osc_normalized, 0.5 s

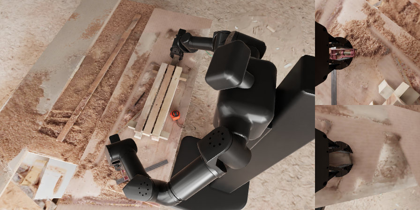R 359 -639 24, 5 -32 -94, -100 1 -5, 43. L 433 243 41, 11 -2 -99, -75 -66 -7, 34. Camera 145 522 1329, 15 -48 -86, -95 -30 0

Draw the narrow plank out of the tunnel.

[-0.009, -0.364, 0.017, -0.359, 0.002, -0.023, 1.00, 0.011, -0.104, -0.016, 0.023, 0.067, -0.383, 1.00]
